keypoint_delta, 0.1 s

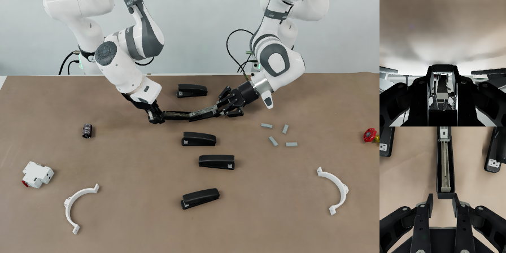R -94 846 643, 36 93 10, 25 0 -97, 36. L 113 875 694, -82 53 -23, 27 1 -96, 29. Camera 891, 1 81 58, 100 -2 0

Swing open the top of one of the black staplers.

R500504494498498531516498474 L498500499493499528508500472
